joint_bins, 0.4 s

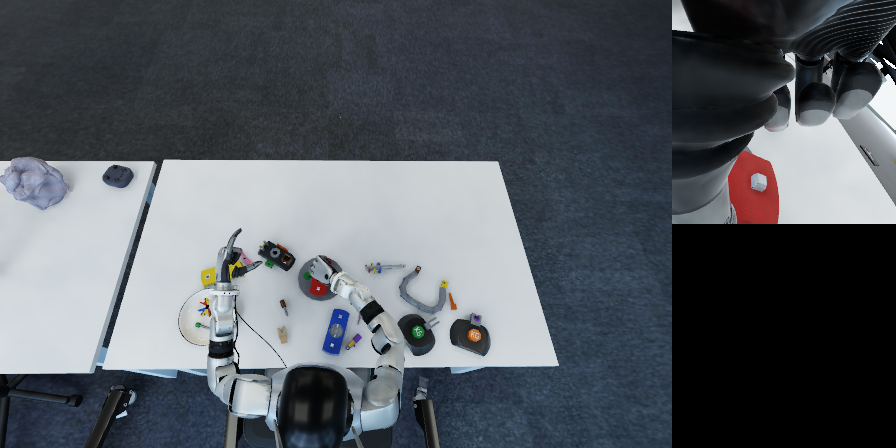R joints -48 -17 54 34 -88 -19 0, 394 22 61, 26 -1 -97, 26 96 6, 59, tips -36 59 134, -34 134 130, -32 75 77, -47 78 73, -57 81 60. L joints -3 34 15 -14 -2 7 -5, 352 220 277, 59 -81 2, 68 51 52, 85, tips 4 49 135, 0 152 125, 14 81 76, 29 84 75, 42 84 66. Camera -6 -28 1121, 48 2 -88, 8 -100 2

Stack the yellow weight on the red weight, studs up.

170 63 80 80 184 116 82 191 128 128 128 128 128 128 128 128 128 128 128 128 128 128 128 113 157 91 146 166 162 114 230 129 130 128 129 125 129 128 128 128 128 128 128 128 128 128
